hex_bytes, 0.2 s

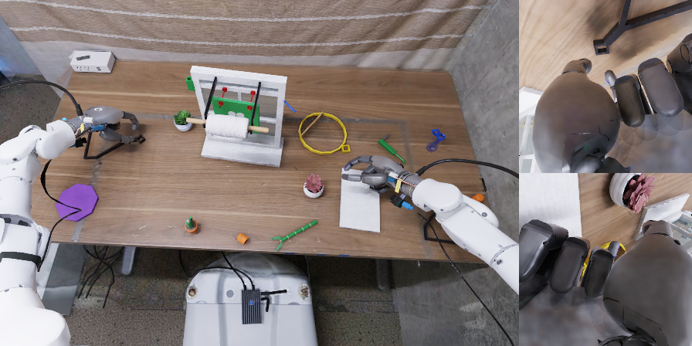R 251 839 422, -86 50 5, -38 -59 -71, 42, tips -37 -140 234, -36 -190 236, -14 -149 135, 6 -152 126, 27 -155 120. L -413 887 593, 30 95 3, -2 -2 100, 25, tips -40 149 231, -40 180 230, -9 138 133, 10 140 129, 36 142 125. Camera 947, 0 89 45, 100 0 0

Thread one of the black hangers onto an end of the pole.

90A677640A1091F7BEA0B8067EF7FB80A8177FB8008008008008008008008008008C384084B8298717B0B43800800800800800800800800800800800800800800800
